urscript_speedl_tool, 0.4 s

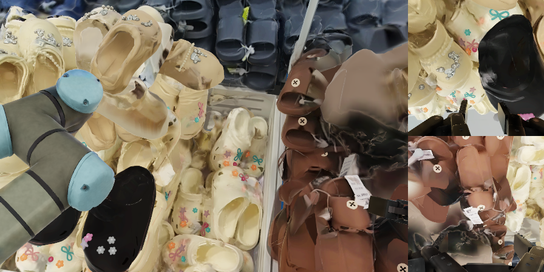R 343 599 216, 7 89 45, -98 -3 21, 88. L -383 732 393, -56 83 3, 67 47 -58, 44. Camera 1952, 0 85 52, 100 0 0

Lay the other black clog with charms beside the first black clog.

speedl(in_tool([0.000, 0.000, 0.000, 0.00, 0.00, 0.00]), a=5) # right
rq_move(0) # right
speedl(in_tool([-0.064, -0.024, -0.127, 0.00, 0.00, 0.00]), a=5) # left
rq_move(129) # left
